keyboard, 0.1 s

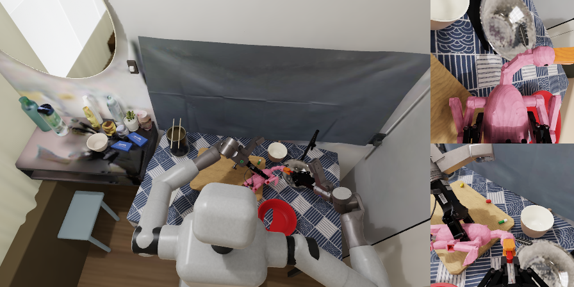R 361 1056 545, -49 52 70, 82 1 57, 8. L 235 1134 571, 70 69 -20, 44 -63 -64, 62. Camera 1243, 0 83 56, 100 0 0

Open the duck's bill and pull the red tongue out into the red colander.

R> d4 r6 s6 x8 L> x41
